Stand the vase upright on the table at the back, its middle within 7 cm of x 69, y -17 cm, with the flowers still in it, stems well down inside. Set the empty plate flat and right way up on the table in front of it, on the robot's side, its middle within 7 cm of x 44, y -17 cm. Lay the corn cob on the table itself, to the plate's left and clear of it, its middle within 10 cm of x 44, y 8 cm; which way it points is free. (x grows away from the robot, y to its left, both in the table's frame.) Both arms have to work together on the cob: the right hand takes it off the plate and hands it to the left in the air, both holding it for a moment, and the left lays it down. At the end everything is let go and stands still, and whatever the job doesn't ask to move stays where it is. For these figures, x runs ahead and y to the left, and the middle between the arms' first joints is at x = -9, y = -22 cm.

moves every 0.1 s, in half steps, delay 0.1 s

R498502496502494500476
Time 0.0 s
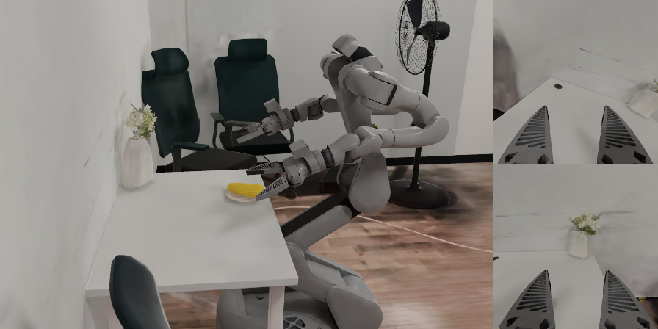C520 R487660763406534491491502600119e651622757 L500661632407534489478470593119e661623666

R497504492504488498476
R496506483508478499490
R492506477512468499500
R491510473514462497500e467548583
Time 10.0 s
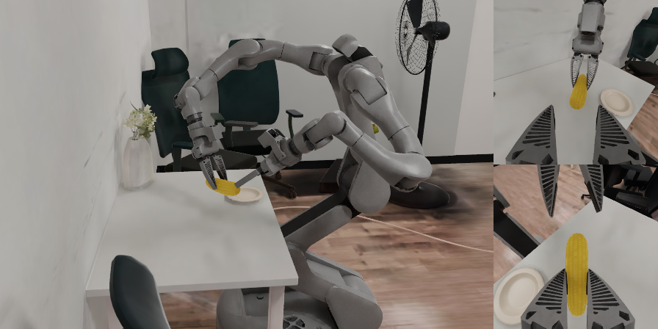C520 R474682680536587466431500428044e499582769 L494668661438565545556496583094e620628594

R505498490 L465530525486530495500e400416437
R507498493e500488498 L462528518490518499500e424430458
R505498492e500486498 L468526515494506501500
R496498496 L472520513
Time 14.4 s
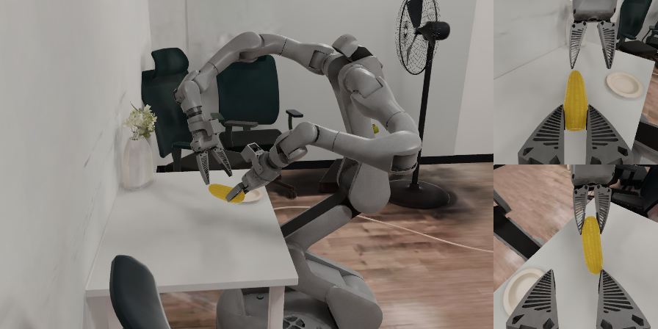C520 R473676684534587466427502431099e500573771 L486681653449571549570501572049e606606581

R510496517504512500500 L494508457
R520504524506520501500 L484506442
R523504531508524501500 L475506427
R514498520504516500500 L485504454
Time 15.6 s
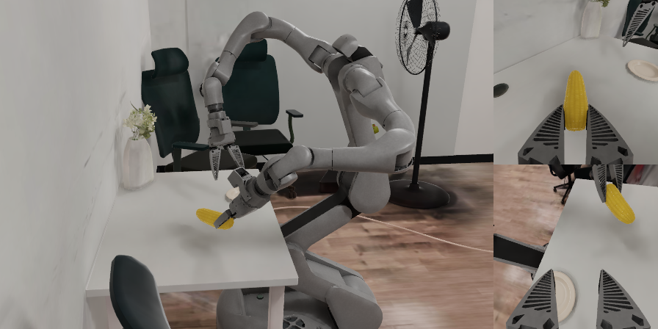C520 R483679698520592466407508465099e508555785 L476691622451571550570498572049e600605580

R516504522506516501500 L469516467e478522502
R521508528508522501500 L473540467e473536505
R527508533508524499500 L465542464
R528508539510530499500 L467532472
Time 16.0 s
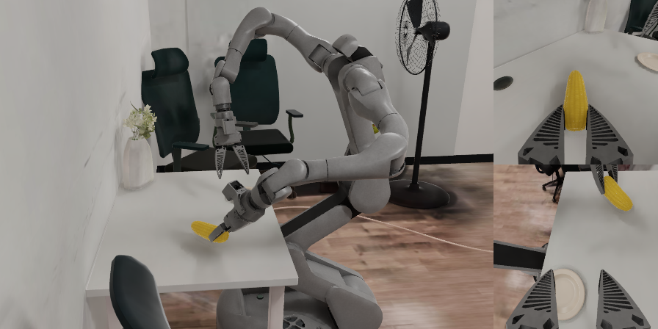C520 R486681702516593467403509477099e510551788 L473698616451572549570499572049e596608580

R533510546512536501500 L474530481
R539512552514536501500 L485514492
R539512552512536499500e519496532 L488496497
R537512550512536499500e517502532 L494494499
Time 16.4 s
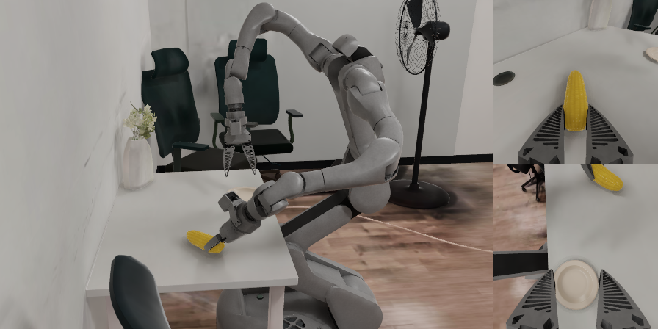C520 R493683712508596472401510505099e514547793 L470705612450571549569499572049e591612581

R539512548512536501500 L496496500
R539510546512536501500 L496496500
R539512550514536499500 L496496500
R537512550514536499500 L496498500
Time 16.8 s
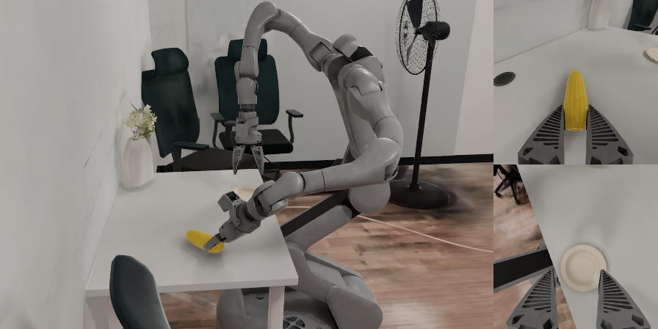C520 R501686722501598480406508533099e518547798 L469705612450571549569500572049e591612581

R535512548512534501500e512506521
R522506524506522503500e508508519
R518504518504518500500
R520506522504520500500
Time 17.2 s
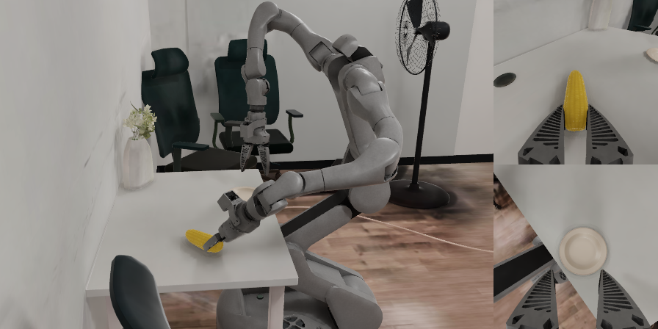C520 R506688730498599487414504550099e519547801 L469705612449571549569500572049e591612581

R518506522506520501500
R515504514504516500500
R511504513504512500500
R511504511502510500500
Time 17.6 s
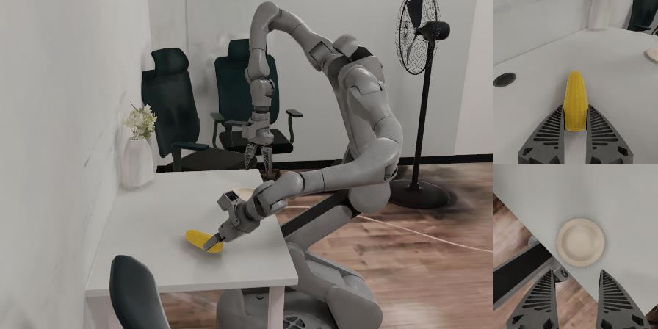C520 R510689735496600492422502562099e520547802 L469705612449571549569500572049e591612581

R507502509502508500500e503514514
R507502507502508500500e503516514
R512504505502506500500
R512504503502506500500
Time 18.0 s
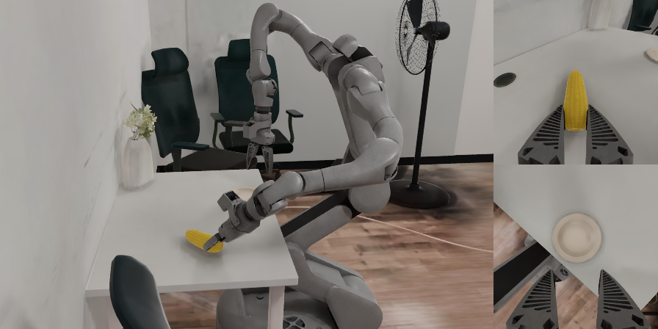C520 R511690738495600494426500567099e521549804 L469705612449571549569500572049e591612581

R508502501
R506502501
R504502502500504498500
Re501512510
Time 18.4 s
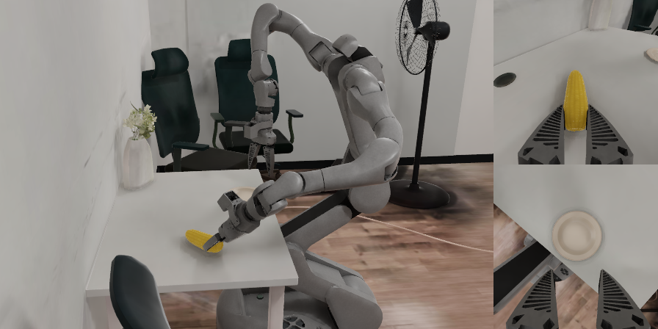C520 R512690739495600495427500569099e521549804 L469705612449571549569500572049e591612581

Re501512508
R502502496
R502500496
hold
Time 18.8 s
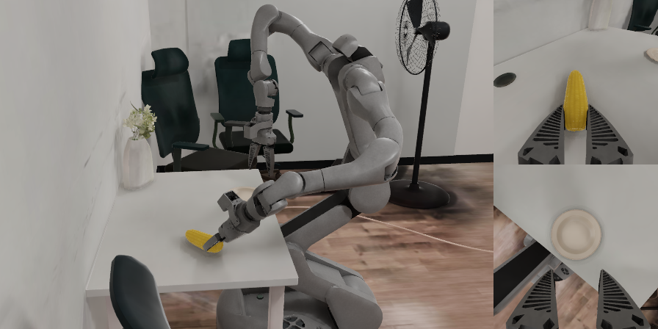C520 R513690739496600495428500570099e521551806 L469705612449571549569500572049e591612581

hold
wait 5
R500504500 L500500500500500500540
R500508500 L500500500500500500540
R500518500 L500500500500500500540
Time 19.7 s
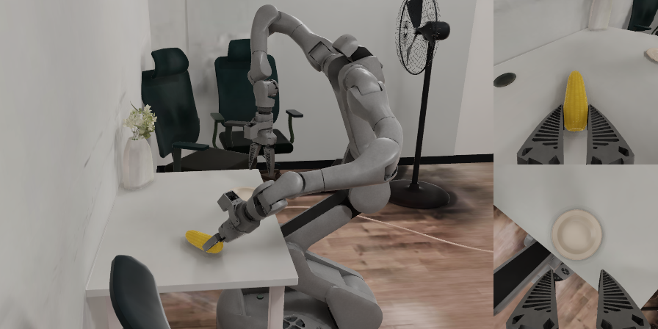C520 R513691739496600495429501570099e521551805 L469705612449571549569500572066e591612581

R498524500 L500500500500500500521
R500530502 L504492496500500500512
R500530504e489534507 L509486491500500500505
R500528504e493534509 L524468482
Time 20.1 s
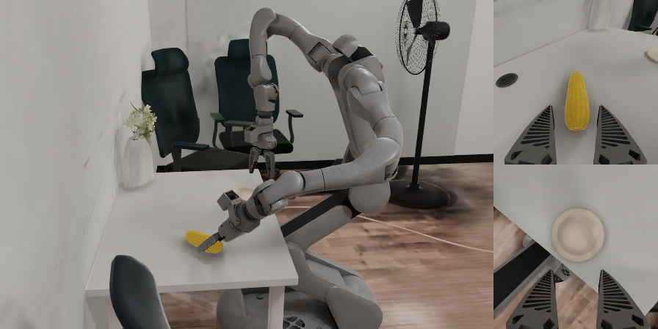C520 R513695738496600495429500570099e519554805 L469703611449571548569501572099e592611581

R502526502 L536454478
R502520502 L540466482e532486497
R498518502 L542470486501502494500e532492499
R498520502 L538456484
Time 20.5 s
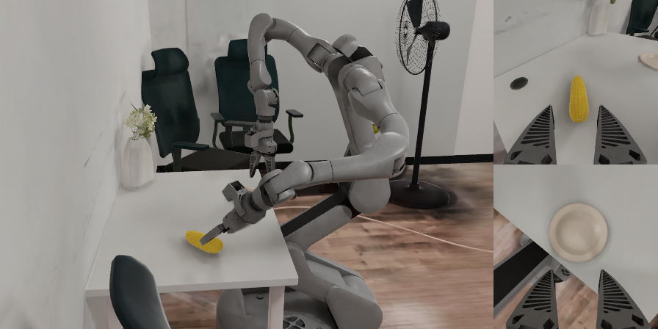C520 R514699738496600495429501570099e517559806 L473693606448570549569502572099e597607580

R498520504 L536450480
R498514504 L531478491
R498512504e501516508 L524480496
R498510504e501518508 L521468494
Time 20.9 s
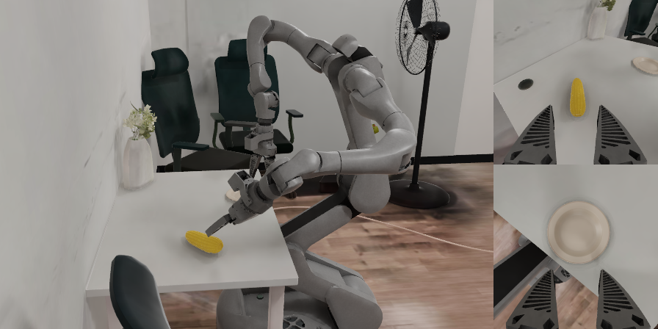C520 R513702738496600495429501570099e516562805 L477683603449571549570501572099e602604580

R500510502 L519468494
R500508504 L519480496
R498506504 L514484497
R496504502 L512486497
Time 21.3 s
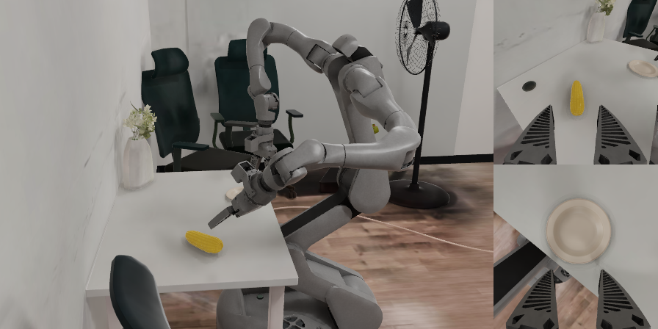C520 R514704738496600495429501570099e516564806 L479677601449571549570501572099e605602580

R496504502 L510494499
R496502502 L508496499
R496502502 L508494501e504482498
R496502502 L508492501e504480498
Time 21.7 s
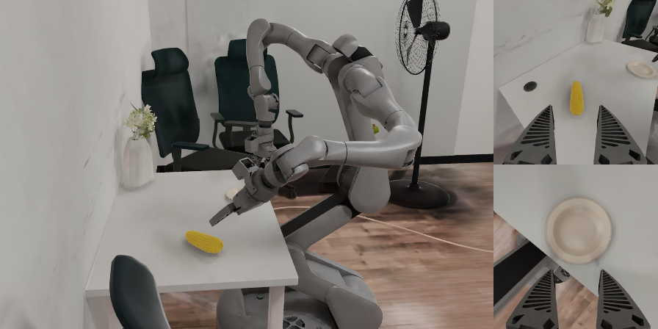C520 R514704738496600495429501570099e516564806 L480674600449571549570500572099e606601580

R496502502 L508496499
L506494499
L506492501
Re503506506 L506496503
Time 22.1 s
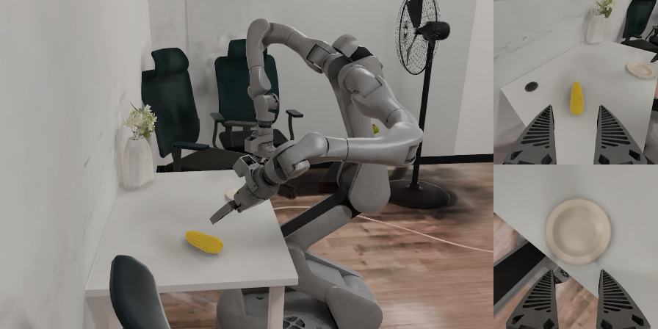C520 R513704738496600495429501570099e516565806 L481672600449571549570501572099e606599580

Re503506506 L506502503
L506504505
L506502505
L506502503
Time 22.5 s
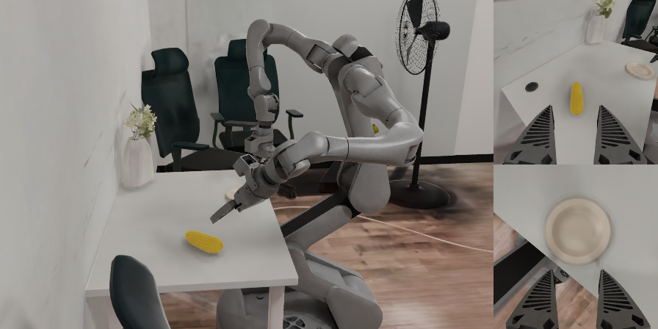C520 R513705739496600495429500570099e516565806 L481672600449571549570501572099e606599580

L504502502
L502502502
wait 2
R498504500
R494510497
